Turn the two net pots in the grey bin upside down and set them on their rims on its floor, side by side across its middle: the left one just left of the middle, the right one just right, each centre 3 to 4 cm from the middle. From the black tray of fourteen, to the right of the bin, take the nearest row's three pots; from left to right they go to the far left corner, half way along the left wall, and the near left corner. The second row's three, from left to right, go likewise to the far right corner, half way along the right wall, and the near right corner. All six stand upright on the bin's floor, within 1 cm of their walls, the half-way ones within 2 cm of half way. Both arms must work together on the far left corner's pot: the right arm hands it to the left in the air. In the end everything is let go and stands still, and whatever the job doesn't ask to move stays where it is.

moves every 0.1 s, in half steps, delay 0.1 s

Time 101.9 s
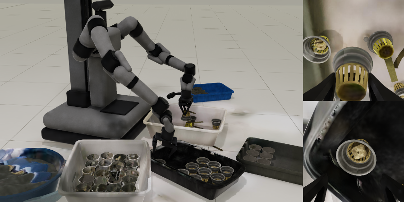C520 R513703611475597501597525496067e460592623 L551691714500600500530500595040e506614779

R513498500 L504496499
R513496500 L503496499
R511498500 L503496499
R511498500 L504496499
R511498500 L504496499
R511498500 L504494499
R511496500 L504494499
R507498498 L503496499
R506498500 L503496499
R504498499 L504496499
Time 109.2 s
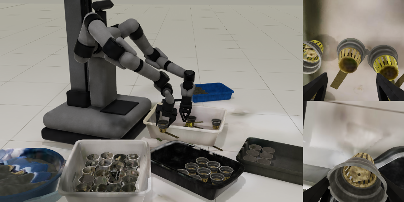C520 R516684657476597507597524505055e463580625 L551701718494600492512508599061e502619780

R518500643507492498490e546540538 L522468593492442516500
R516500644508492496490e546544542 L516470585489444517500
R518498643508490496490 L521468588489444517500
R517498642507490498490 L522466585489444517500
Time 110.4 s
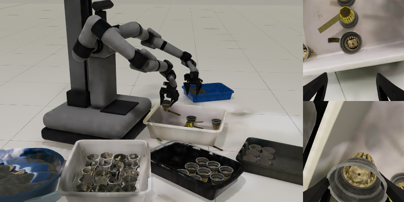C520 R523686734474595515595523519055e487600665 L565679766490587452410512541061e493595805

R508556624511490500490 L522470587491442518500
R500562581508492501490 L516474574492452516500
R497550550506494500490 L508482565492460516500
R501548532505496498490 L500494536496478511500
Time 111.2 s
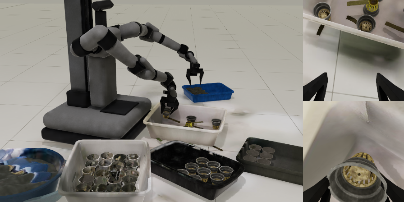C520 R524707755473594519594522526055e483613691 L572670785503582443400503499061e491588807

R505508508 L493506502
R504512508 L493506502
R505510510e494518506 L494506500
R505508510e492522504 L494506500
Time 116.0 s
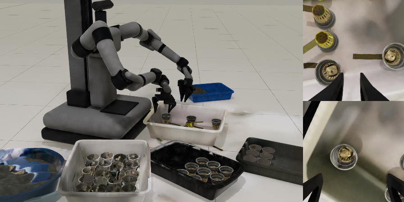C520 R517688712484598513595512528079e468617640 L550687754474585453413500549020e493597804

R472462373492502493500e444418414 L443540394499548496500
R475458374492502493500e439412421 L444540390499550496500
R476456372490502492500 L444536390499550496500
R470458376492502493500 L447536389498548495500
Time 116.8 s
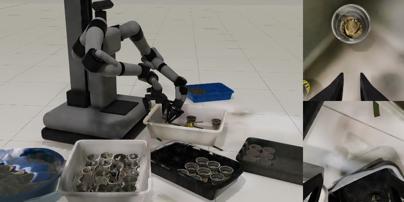C520 R506671662496600503596503529079e440587613 L524705713454586480461501592020e497621786

R476464402494502494500 L481512493
R480470420496504494500 L502504501
R486482463 L508500501
R494490487e492478504 L508500501
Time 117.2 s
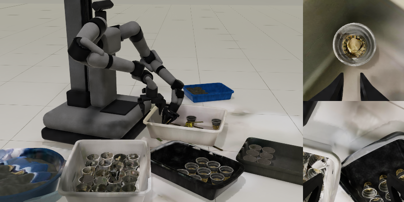C520 R502665645499600500596501528079e428576610 L519708710453586481464501593020e496624784

R497496503 L508500501
R499498504 L508500501
L508500501
L506498500
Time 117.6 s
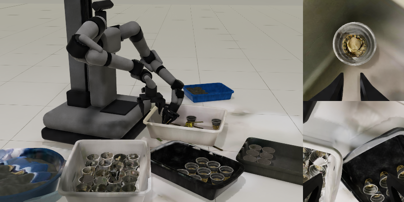C520 R502664644500600499596500528079e427573611 L519708710453586481464501593020e496624784

L506498502
L504500501
hold
hold
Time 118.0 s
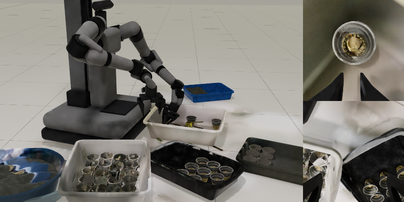C520 R502664644500600500596500528079e427573611 L519708710453586481464501593020e496624784

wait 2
L496502505500490500500
L492504510500480500500
L490528511502486501500
L488552509
L486556497
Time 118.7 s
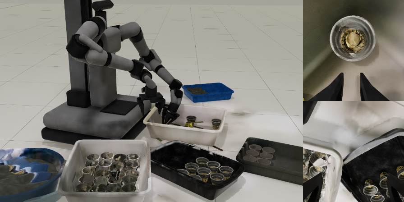C520 R502664644500600500596500528079e427573611 L520711712457587478456500590020e494624787

L478546484
L476522478
L469506480
L470498483
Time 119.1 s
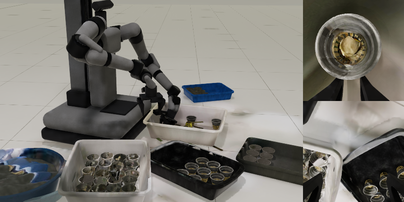C520 R502664644500600500596500528079e427573611 L516719710456587478455500589020e493629783

L472500488
L483506500
L489504500
L494500500
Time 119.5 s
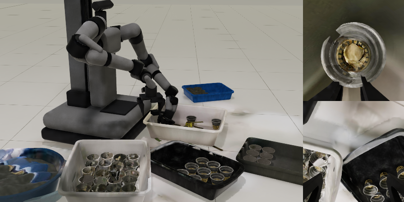C520 R502664644500600500596500528079e427573611 L513718708456587477455501589020e492629784

L494500500
L492502499
L492502499
L492502499
L494502500
L494502500
L494500500
L494500500
L494502500
L494502498
L494502498
L501502503
L506502506
L517500511
L525496513
L538478524500494500500
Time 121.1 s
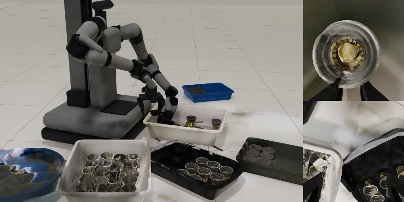C520 R502664644500600500596500528079e427573611 L513720710455587478456500590020e492628784

L547456530498490499500
L560442558498478499500
L572444590500466500500
L579442605500458500500
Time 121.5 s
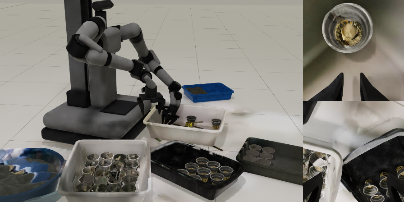C520 R502664644500600500596500528079e427573611 L521712717457585471446501584020e493623790

L575442604500458500500
L571440598497460501500
L571440598497460501500
L572440601500460500500
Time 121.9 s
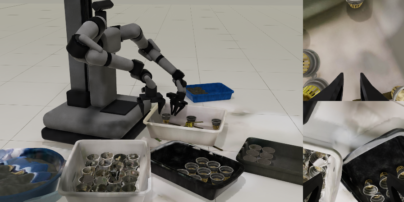C520 R502664644500600500596500528079e427573611 L536700736466584458424502565020e492609800

L573442603500458500500
L573440603499458502500
L576438602498458499500
L575436599498460499500
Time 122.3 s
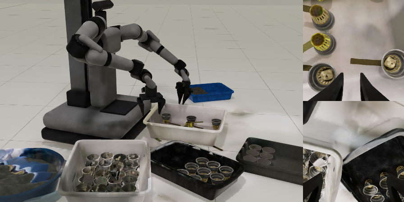C520 R502664644500600500596500528079e427573611 L549690755478583449409500540020e491598806

L575434597498460499500
L574434595498460499500
L571436592498462499500
L557448576497468501500
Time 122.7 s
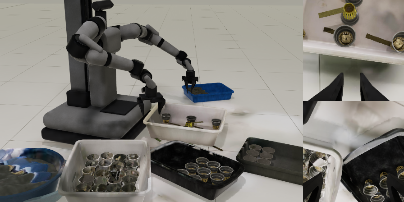C520 R502664644500600500596500528079e427573611 L563678774493582444401500513020e490591808

L547456559497474501500
L526474529498488499500
L512486507
L505492498
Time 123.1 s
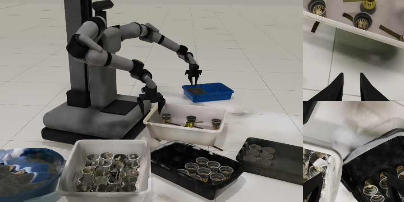C520 R502664644500600500596500528079e427573611 L570673785501582443400500498020e491589808

L505492498
L503492497
L505490498
L505492498
L505492498
L505492498
L505490498
L505490498
L505490498
L505492498
R508510524504498501460 L505492498
R515520546506498502460 L505490498
R524532581511498504460 L505490498
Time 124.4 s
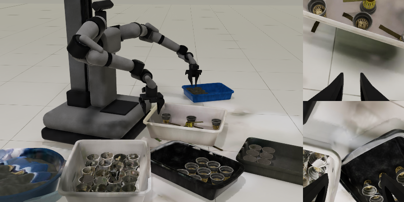C520 R503664646501600501596499528055e429575611 L570672785501582443400500498020e491589808

R526542599515498505478 L505492498
R526548610516496508494 L505492498
R527548612516496508500 L505490498
R529546613515496505500 L505490498
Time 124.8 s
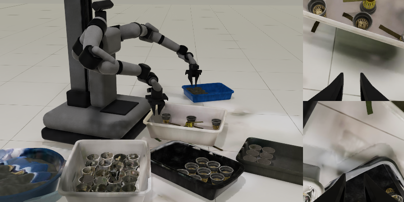C520 R509672664498599511596499529022e441587613 L570672785501582443400500498020e491589808

R529546615515496505500 L505492498
R529544613515496505500 L505492498
R529544613517496506500 L505490498
R531544613517496506500 L505490498
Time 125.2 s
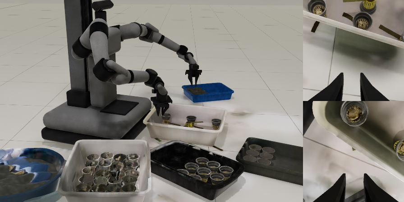C520 R515682686494597521595500530022e453602620 L570672785501582443400500498020e491589808

R534542612515498505500 L505490498
R531542613515496505500 L505492498
R531540615515496505500 L505492498
R532540616516496504500 L505492498
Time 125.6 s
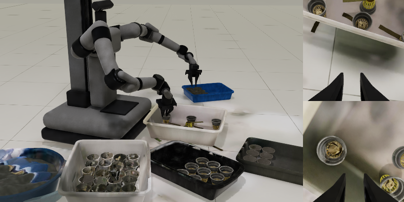C520 R520690704490595530595500531022e462614631 L570672785501582443400500498020e491589808

R532538618518496504500 L503494497
R532538618518496504500 L503494499
R532538616518498504500 L504494499
R529534613516498502500 L503494497
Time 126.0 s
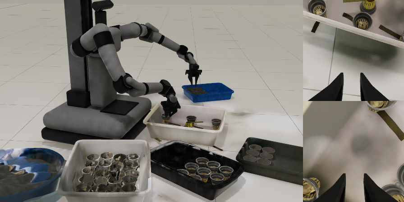C520 R526700725485591539594502533022e469625648 L570672785501582443400500498020e491589808

R524530609515498501500 L503494497
R510520584510498502500 L504494499
R496510563 L503494497
R497502533 L503494497
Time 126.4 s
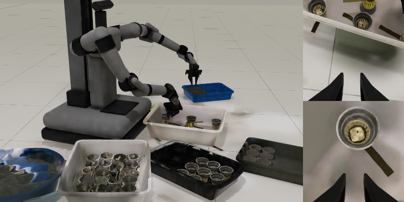C520 R530708745482587546594501534022e474629666 L570672785501582443400500498020e491589808

R498502510 L503494499
L503494499
L503496497
L503496497
L503494497
L503494497
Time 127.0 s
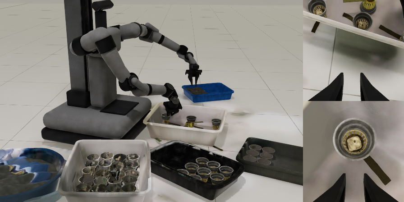C520 R530707747483586547594500534022e474630669 L570672785501582443400500498020e491589808

L503494499
L503496497
L503496497
L503496497
L503494497
L503494499
R500512506500494500500 L503494499
R502524513500490500500 L503496497
R502526513500492500500 L503496497
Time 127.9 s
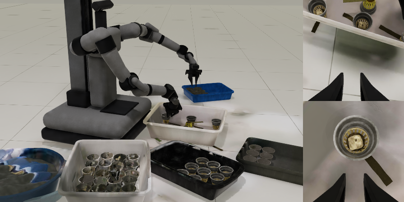C520 R529710747481587546593501537022e475629670 L570672785501582443400500498020e491589808

R503520514 L503494497
R505522510 L503494499
R502528507 L503494499
R494520523 L503496499
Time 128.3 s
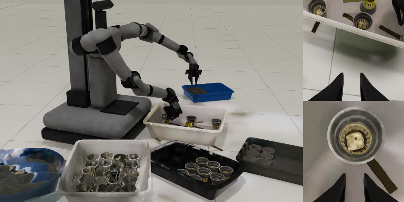C520 R530716748481587545592500539022e476629676 L570672785501582443400500498020e491589808

R486508544 L503496497
R489496549 L503496497
R493492538 L503494497
R498496518 L503494499
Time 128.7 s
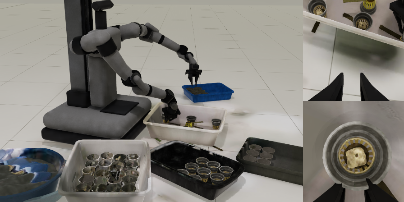C520 R527719754480587546592500539022e477628682 L570672785501582443400500498020e491589808

R500498506 L503494499
R499498502 L503496497
R501496503 L503496497
L503494497
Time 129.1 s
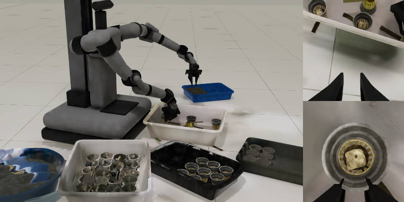C520 R527719755480587545592500539022e477628682 L570672785501582443400500498020e491589808

R503496503 L503494499
R501496503 L503494499
R501496503 L503496497
L503496497
R501496503 L503494499
L503494499
L503494499
R503496503 L503496497
R506496496 L503496497
R506498489 L503496499
R507498479 L503496499
R511498474 L503496499
R508484460 L503496499
R504468455497502501500 L503496499
R488460421490502498500 L503496499
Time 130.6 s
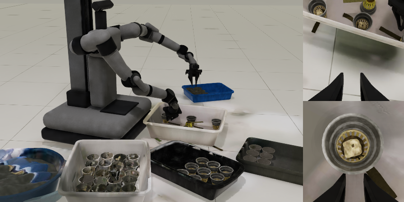C520 R529716751482586547592498538022e476629676 L570672785501582443400500499020e491588808

R476460396486502497500 L503496499
R467462375484502498500
R470464366481504500500
R468458371481504500540
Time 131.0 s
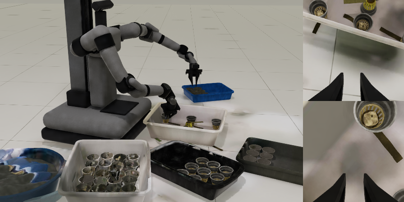C520 R526706734486590541593498537022e471627655 L570671785501582443400500499020e491588808

R470452378482504498540
R467450380482504498526
R468452378482504498506
R467452375484504498500
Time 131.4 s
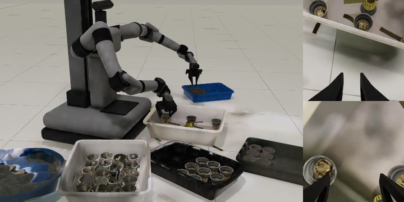C520 R520695712490595531594498535061e465617636 L570671785501582443400500499020e491588808

R466452377484504498500
R466450377484504498500
R466448381484504498500
R466448381484504498500
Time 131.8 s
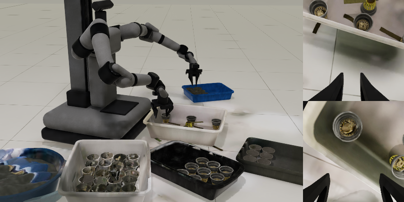C520 R515685689495598521595498532061e455603622 L570671785501582443400500499020e491588808

R466448383484504498500
R463448385484504498500
R465446385484504498500
R464446387484504498500
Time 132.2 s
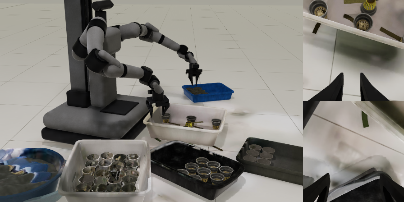C520 R509675667498599511595498530061e443587614 L570671785501582443400500499020e491588808

R466446390484506496500
R471456411488504498500
R475466427492504499500
R486480463
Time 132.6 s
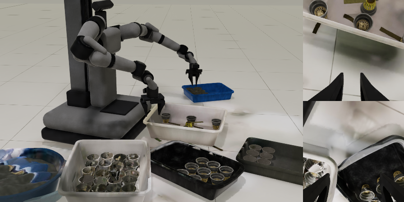C520 R503666647500600501596499528061e431574611 L570671785501582443400500499020e491588808

R494490487
R499496504
R500498506
R500496506
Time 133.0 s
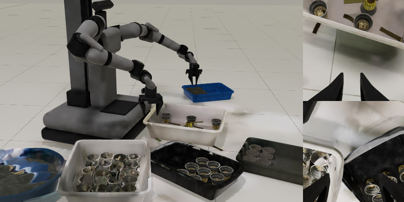C520 R502665643500600499596500527061e428572611 L570671785501582443400500499020e491588808

R499498504
R498498506
R500498506
R500496506
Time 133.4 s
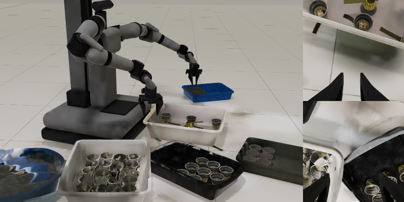C520 R502665643500600499596500527061e428572611 L570671785501582443400500499020e491588808

R501496504
R501496504
R501498504
R501498504
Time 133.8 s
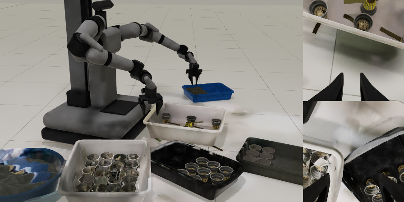C520 R501665643500600499596500527061e428572611 L570671785501582443400500499020e491588808

R499498504
R499498504
R499498504
R501496504
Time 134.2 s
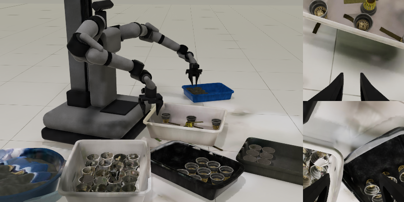C520 R501665643500600499596500527061e428572611 L570671785501582443400500499020e491588808

R501498504
R501498504
R501498504
done
